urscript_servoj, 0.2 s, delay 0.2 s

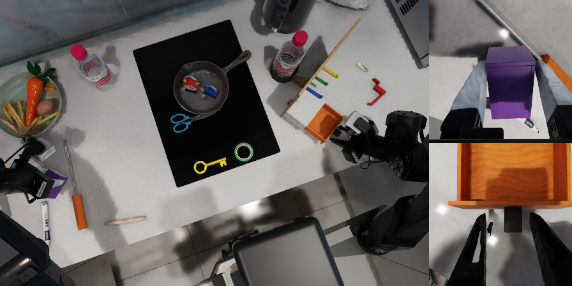R joints -28 95 -6 -43 38 -44, 250 -350 53, 57 32 -76, 48 -88 0, 34. L joints 15 130 -119 65 -17 68, 429 398 71, 1 -21 -98, -80 -59 12, 39. Camera 230 24 906, 15 -6 -99, -38 -93 0
servoj([-0.4941, 1.6652, -0.1020, -0.7462, 0.6617, -0.7668]) # right
rq_move(170) # right
servoj([0.2701, 2.2776, -2.0842, 1.1270, -0.2971, 1.1862]) # left
rq_move(156) # left

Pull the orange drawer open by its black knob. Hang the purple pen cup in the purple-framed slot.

servoj([-0.5854, 1.5072, -0.2197, -0.4096, 0.7193, -0.8690]) # right
rq_move(168) # right
servoj([0.1368, 2.2034, -1.9771, 1.1447, -0.3112, 1.0039]) # left
rq_move(255) # left
